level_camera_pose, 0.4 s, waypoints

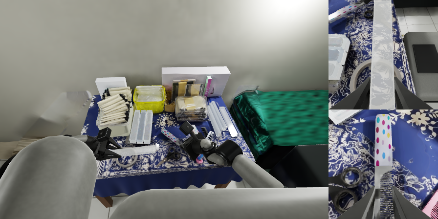R 85 626 390, -52 70 49, 68 -1 73, 21. L -182 585 330, 83 56 1, 1 1 -100, 29. Base. Camera 650, 0 72 70, 100 0 0
R521657347448570549568499573021 L454646333583556501501501400029 B500500500

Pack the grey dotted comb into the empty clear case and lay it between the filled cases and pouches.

R521656347448570549568500573014 L454646332583556501501501400000
